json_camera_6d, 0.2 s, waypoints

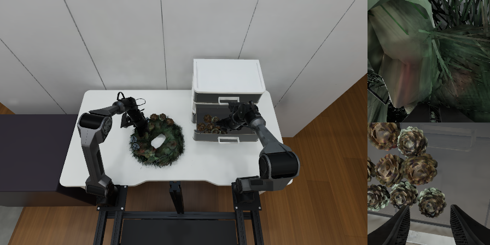R 206 27 984, -18 33 93, 98 -1 19, 40. L -197 53 1104, 33 64 69, -12 -70 70, 2. Camera 1040, 1 -49 -87
{"right": {"position": [0.206, 0.027, 0.984], "rotation": [-0.072, -0.946, 0.317, 0.981, -0.009, 0.195], "gripper": 0.040}, "left": {"position": [-0.197, 0.053, 1.104], "rotation": [-0.938, 0.312, 0.153, -0.119, -0.701, 0.703], "gripper": 0.002}}

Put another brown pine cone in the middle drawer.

{"right": {"position": [0.178, 0.006, 0.941], "rotation": [-0.189, -0.947, 0.261, 0.963, -0.128, 0.236], "gripper": 0.057}, "left": {"position": [-0.209, 0.078, 1.117], "rotation": [-0.951, 0.286, 0.113, -0.114, -0.669, 0.734], "gripper": 0.003}}
